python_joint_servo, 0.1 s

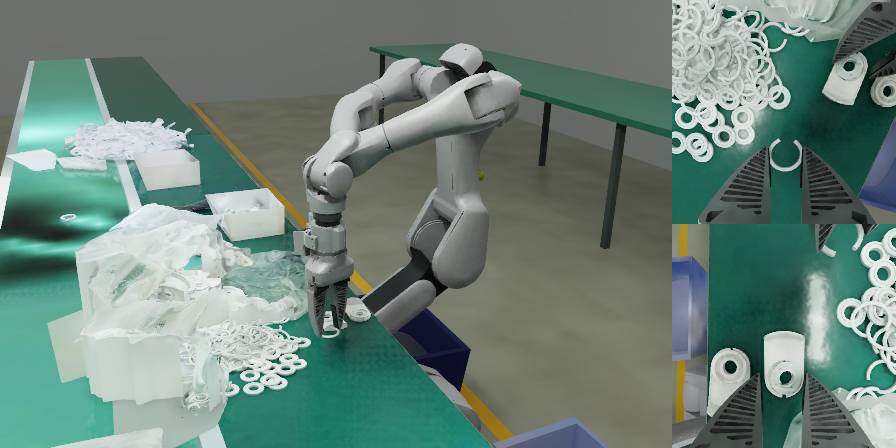R joints -6 25 -94 -43 24 -66 59, 446 217 24, -1 10 -99, 100 0 -1, 55. L joints -32 59 137 -95 -37 43 -57, 505 380 72, 0 0 -100, -94 -34 0, 42. Camera 968 1682 810, -33 -88 -34, -94 35 0
right.servo_j([-0.097, 0.441, -1.643, -0.752, 0.416, -1.145, 1.024])
right.gripper.move(0.055)
left.servo_j([-0.564, 1.029, 2.388, -1.651, -0.640, 0.743, -0.993])
left.gripper.move(0.042)

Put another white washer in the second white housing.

right.servo_j([-0.059, 0.263, -1.577, -1.050, 0.459, -1.264, 0.979])
right.gripper.move(0.056)
left.gripper.move(0.032)
